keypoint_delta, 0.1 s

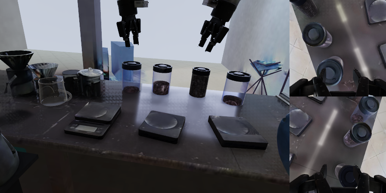R 255 91 769, -29 95 9, -22 -16 96, 59. L -52 97 815, 14 99 5, -50 11 -86, 61. Camera 334, 2 39 92, 100 -5 0

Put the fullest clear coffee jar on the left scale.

R464541541463488488492498502 L541537530530494487498502492
